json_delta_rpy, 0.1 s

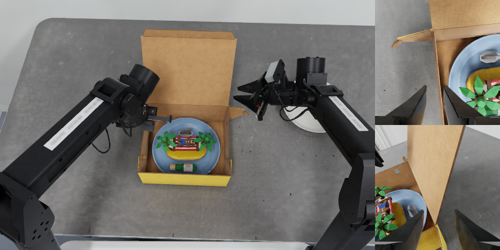R 437 -144 158, 30 85 -42, 89 -41 -21, 34. L 366 117 129, 28 -3 -96, -14 -99 -1, 19. Camera -1 -2 848, 45 0 -89, 0 -100 0

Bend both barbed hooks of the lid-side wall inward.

{"right": {"position": {"x": -1.6, "y": -5.8, "z": -4.1}, "rotation": {"roll": -5.8, "pitch": -2.2, "yaw": 2.4}, "grip": 0.38}, "left": {"position": {"x": 5.3, "y": 6.1, "z": -2.8}, "rotation": {"roll": 0.6, "pitch": -1.6, "yaw": -6.8}, "grip": 0.23}}
